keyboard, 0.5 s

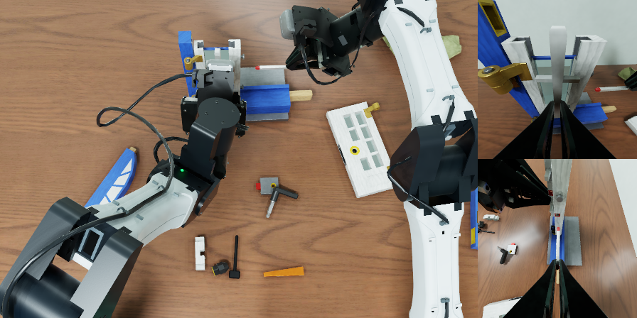R 94 739 445, -70 71 -4, -6 0 100, 4. L -35 746 410, 7 35 94, 100 0 -7, 8. Camera 901, 0 94 34, 100 0 0

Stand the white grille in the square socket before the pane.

R> x4 L> a4 w8 i1 x8
